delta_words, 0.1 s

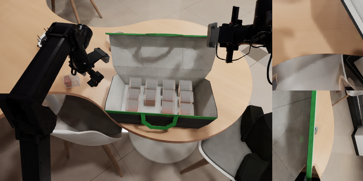R 261 433 529, -43 59 69, 6 -74 67, 5. L -210 568 456, 2 100 9, 71 5 -71, 74. Camera 704, -3 82 57, 100 4 0

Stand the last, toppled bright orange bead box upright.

R tipaway 0 close 5 L left 54 down 16 away 34 tipaway 1 cw 17 tipleft 8 open 1
